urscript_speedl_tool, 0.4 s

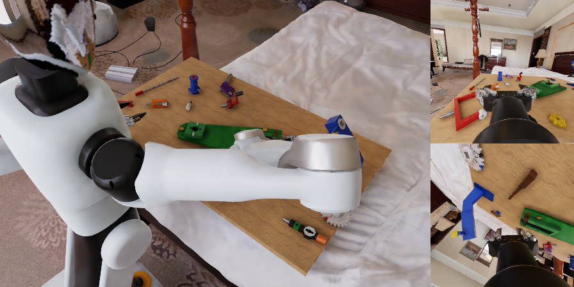R 237 787 823, 51 50 70, -84 47 27, 53. L -280 805 1012, 71 13 69, 70 -9 -70, 101. Camera 1003, 0 70 72, 100 0 0

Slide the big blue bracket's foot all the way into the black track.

speedl(in_tool([0.045, -0.103, -0.011, 0.13, 0.01, -0.09]), a=5) # right
rq_move(119) # right
speedl(in_tool([0.000, 0.000, 0.000, 0.00, 0.00, 0.00]), a=5) # left
rq_move(0) # left
